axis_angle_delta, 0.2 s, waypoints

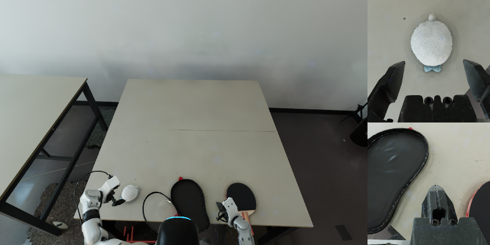R 255 -175 56, 74 51 -44, 57 -82 0, 0. L 290 322 81, 38 -47 -79, -76 -65 2, 83. Camera -73 -16 1034, 67 1 -74, 1 -100 -1

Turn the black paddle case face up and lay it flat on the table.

right position: 2.4 1.5 -1.7; rotation: -0.47 0.83 0.31 4.9
left position: 0.0 0.0 0.0; gripper: 8.4
